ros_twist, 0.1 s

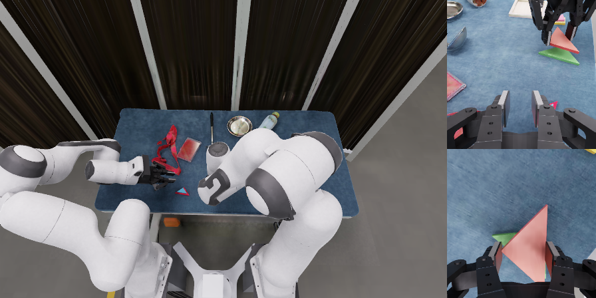R 297 -25 50, -1 0 -100, -85 -52 1, 44. L 325 185 101, 21 -79 -58, -97 -25 -1, 24. Camera -169 -37 1127, 53 -1 -85, 1 -100 1

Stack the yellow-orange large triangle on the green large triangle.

right_twist: {linear: {x: -0.018, y: 0.037, z: -0.026}, angular: {x: -0.03, y: -0.05, z: 0.12}}
right_gripper: {position: 0.004}
left_twist: {linear: {x: 0.000, y: 0.000, z: 0.000}, angular: {x: 0.00, y: 0.00, z: 0.00}}
left_gripper: {position: 0.024}
